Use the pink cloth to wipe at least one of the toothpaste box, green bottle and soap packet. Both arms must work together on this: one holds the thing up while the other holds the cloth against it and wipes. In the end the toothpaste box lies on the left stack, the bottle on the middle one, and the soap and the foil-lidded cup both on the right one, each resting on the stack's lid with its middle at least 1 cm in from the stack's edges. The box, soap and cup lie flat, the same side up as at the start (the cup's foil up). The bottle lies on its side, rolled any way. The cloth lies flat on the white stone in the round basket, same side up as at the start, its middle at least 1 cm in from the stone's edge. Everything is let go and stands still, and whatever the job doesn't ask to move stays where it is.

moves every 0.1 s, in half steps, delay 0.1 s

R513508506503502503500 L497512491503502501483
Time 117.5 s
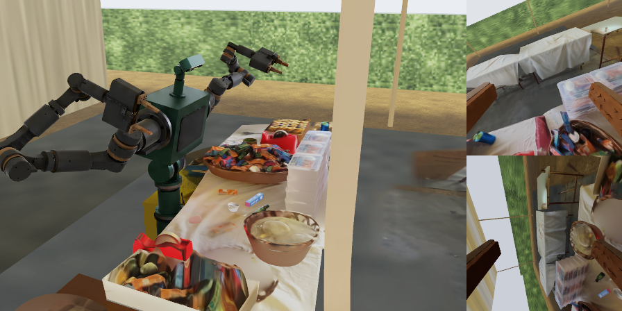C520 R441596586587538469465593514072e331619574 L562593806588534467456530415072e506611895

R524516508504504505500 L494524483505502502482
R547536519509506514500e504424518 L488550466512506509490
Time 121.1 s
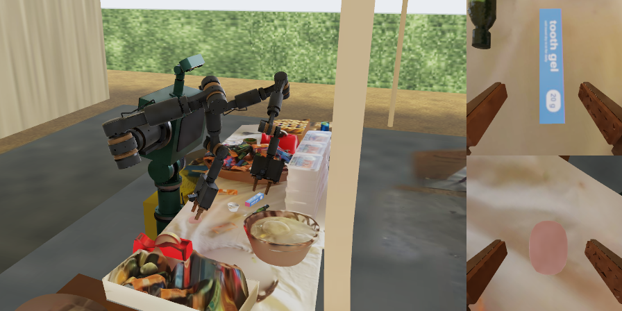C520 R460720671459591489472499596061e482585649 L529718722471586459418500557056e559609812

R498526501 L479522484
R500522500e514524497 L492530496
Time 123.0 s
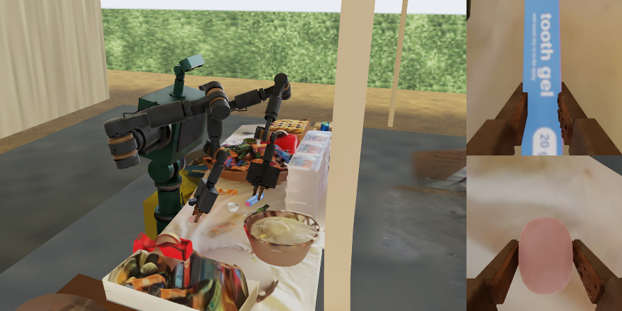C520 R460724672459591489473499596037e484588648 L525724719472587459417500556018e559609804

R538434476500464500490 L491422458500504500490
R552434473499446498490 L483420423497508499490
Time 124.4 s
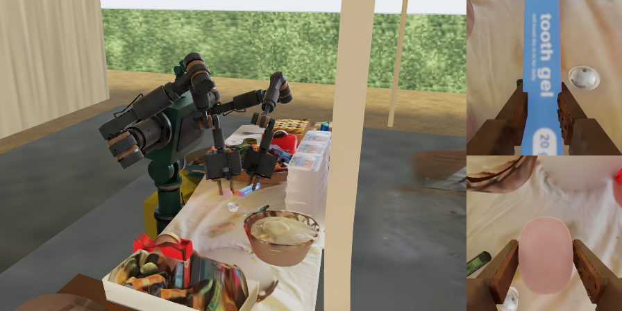C520 R495688657518591462411499455037e468563638 L518699690468587461423500564018e554606786

R545470501500428500490
R545472507500428500490e476476447
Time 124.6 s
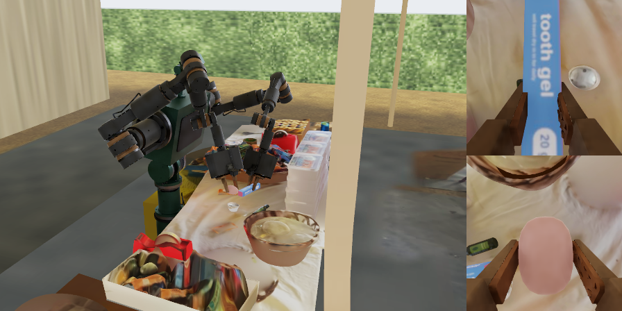C520 R500685658528591469427500432037e465560632 L518699690468587461423500564018e554606786

R543474514500428500490e480482444
R539482526502428499490
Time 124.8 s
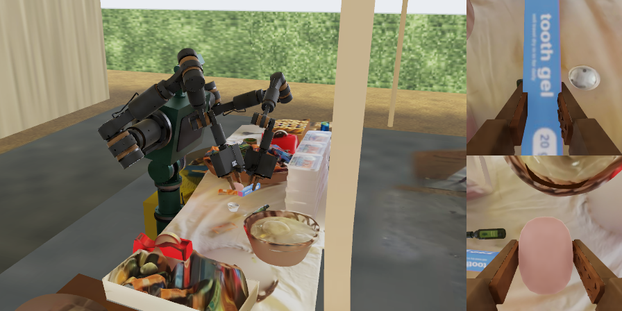C520 R505682659535591479449500414037e464558626 L518699690468587461423500564018e554606786

R534492536502428499490
R523506545500430500490
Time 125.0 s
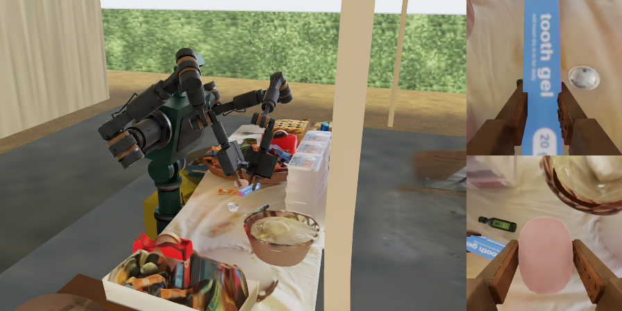C520 R510680663541591490475500403037e463558620 L518699690468587461423500564018e554606786

R514516550500430500490
R504524552500430500490
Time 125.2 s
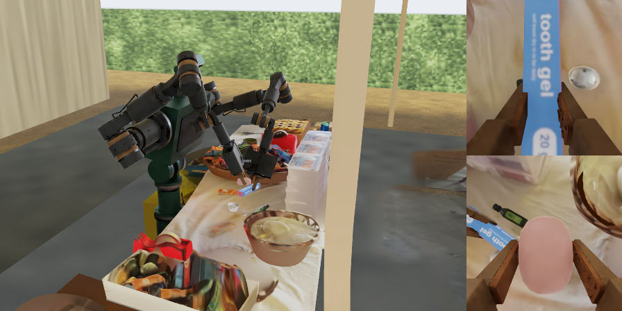C520 R512681668542591501502500400037e465560616 L518699690468587461423500564018e554606786

R497530550501432502490
R493532541501444502490
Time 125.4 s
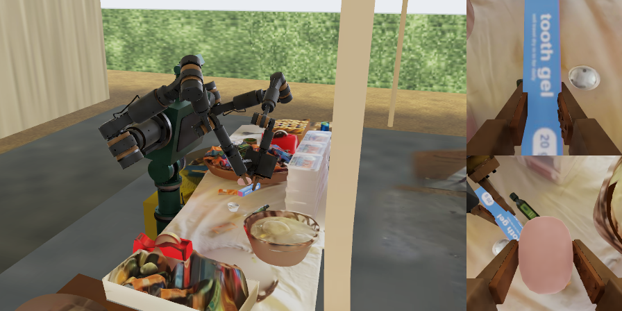C520 R512683674540591513529500404037e467563613 L518699690468587461423500564018e554606786

R494532530500456500490
R494530519500470500490
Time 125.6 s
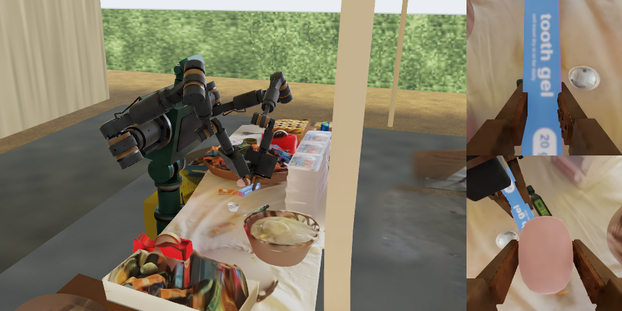C520 R511687678537591521548501412037e470566611 L518699690468587461423500564018e554606786

R496526512500484500490
R498514505500494500490e508508504
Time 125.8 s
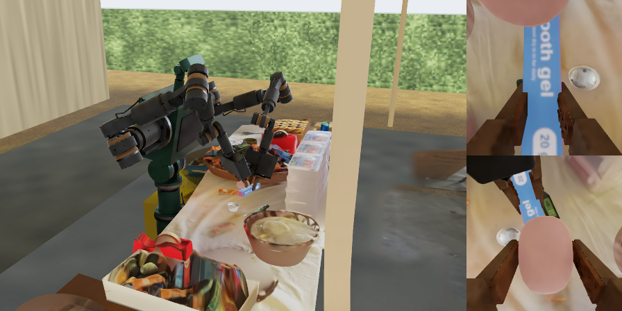C520 R511690680535591524556500417037e472569610 L518699690468587461423500564018e554606786

R499504503
hold
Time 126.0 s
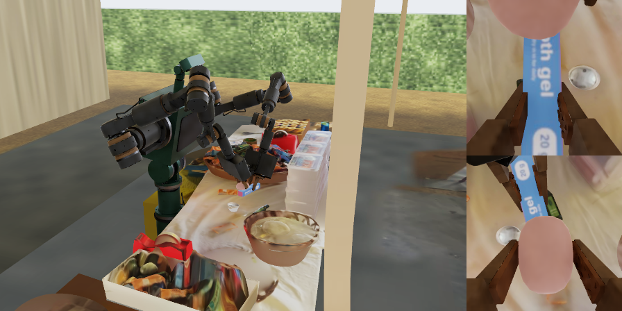C520 R510691681534591525557501418037e473570610 L518699690468587461423500564018e554606786

hold
hold
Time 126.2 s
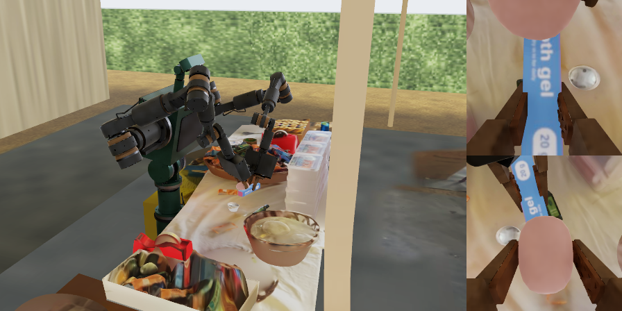C520 R510691681534591525557501418037e473570610 L518699690468587461423500564018e554606786

hold
R500508500
R500518500
R498522501
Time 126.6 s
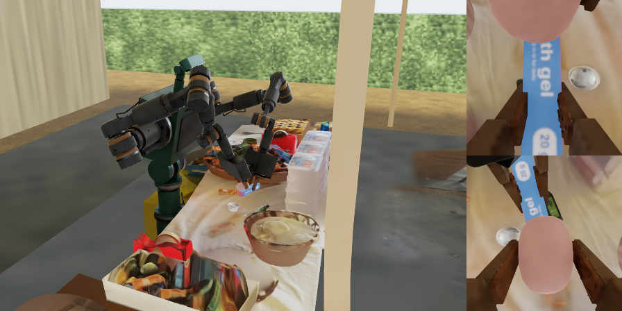C520 R510692681535590525557501418037e474571610 L518699690468587461423500564018e554606786

R498522501
R490514491
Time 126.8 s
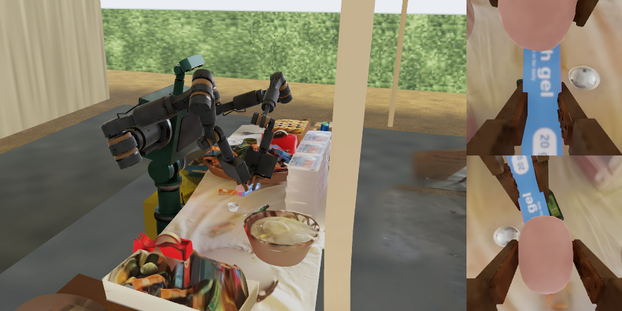C520 R510694681535590525557501418037e476574609 L518699690468587462423500564018e554606786

R482508481
R473504467
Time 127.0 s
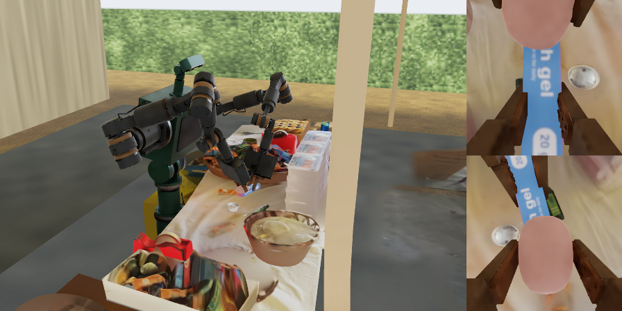C520 R509695680535590525558500418037e476575608 L518700690468587462423500564018e554606786

R465504457
R467504463
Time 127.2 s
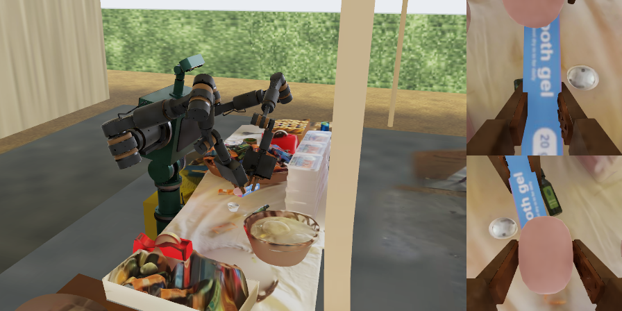C520 R507695676535590525558500418037e476576603 L517700690468587462423500564018e554606786

R475504471
R486502484
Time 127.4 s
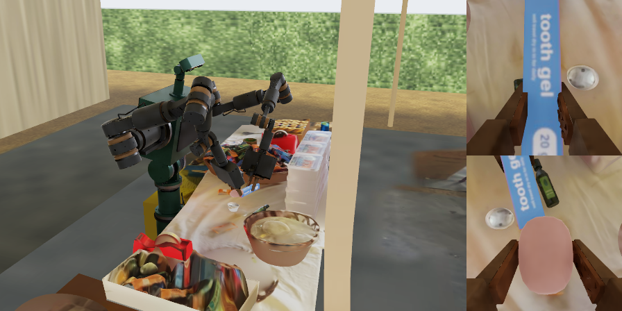C520 R503696672535590525557500418037e475577599 L517700690468587462423500564018e554606786

R496500495
hold
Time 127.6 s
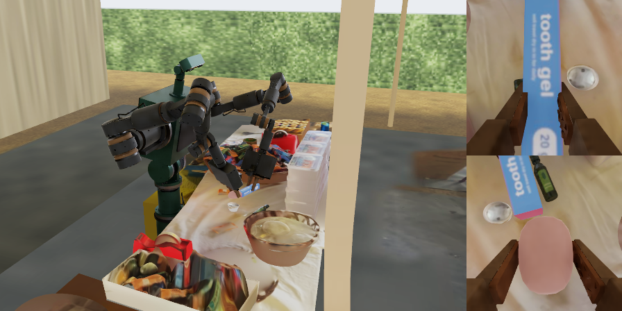C520 R502696671535591525557501418037e474577597 L517700690468587462423500564018e554606786

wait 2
R509500512
R518500521
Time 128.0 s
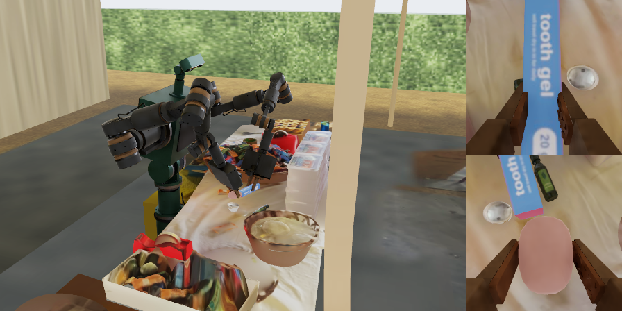C520 R503696671534591524557501418037e475577597 L517700690468587462423500564018e554606786

R529500534
R535500543
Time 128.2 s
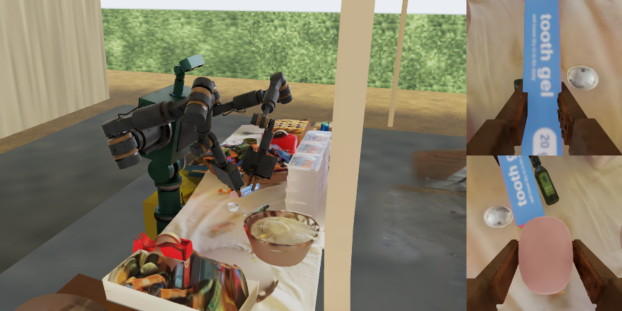C520 R504697673534591524556501417037e476577601 L518700691468587462423499564018e554606786

R531500538
R500500500500500500490 L499498496
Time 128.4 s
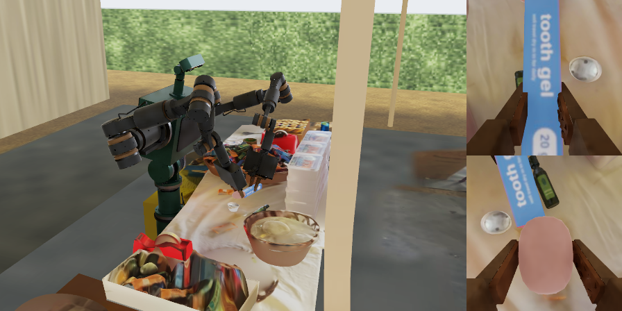C520 R507698675533592522555500416037e477576605 L520701692470588464423500564018e554606787

R500500500 L496496495
R499498496 L495496493
